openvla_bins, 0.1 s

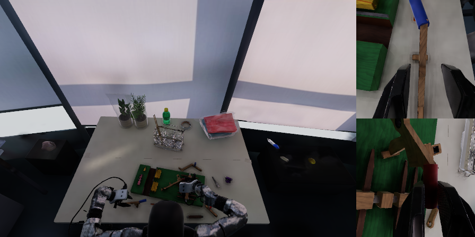R 46 362 1002, -49 -4 87, 3 -100 -3, 13. L -265 461 933, 69 52 50, -3 72 -69, 33. Camera 1073, 3 -69 -73

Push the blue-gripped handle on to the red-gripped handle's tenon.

128 128 128 128 128 128 0 128 127 128 128 128 127 106
